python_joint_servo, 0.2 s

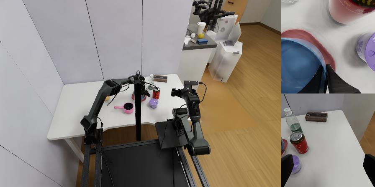R joints -2 1 -29 -7 61 9, 114 -332 274, 86 -14 -50, -18 -98 -5, 106. L joints -53 134 -106 1 55 2, 307 -108 64, 13 -18 -98, -82 -57 0, 4. Camera -554 60 963, 70 -11 -70, -16 -99 0
right.servo_j([-0.039, 0.012, -0.503, -0.118, 1.062, 0.164])
right.gripper.move(0.106)
left.servo_j([-0.924, 2.333, -1.859, 0.022, 0.966, 0.031])
left.gripper.move(0.004)

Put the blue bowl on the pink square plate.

left.servo_j([-0.922, 2.347, -1.841, 0.024, 0.939, 0.030])
left.gripper.move(0.000)
